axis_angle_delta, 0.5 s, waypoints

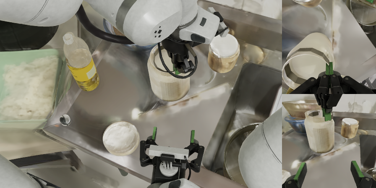R 308 141 95, 94 27 -21, 27 -96 1, 91. L 450 183 151, 0 0 -100, -68 -74 0, 2. Camera -13 -6 891, 42 29 -86, 41 -91 -11

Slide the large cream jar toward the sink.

right gripper: 9.1
left position: -1.2 -1.0 0.5; gripper: 0.0
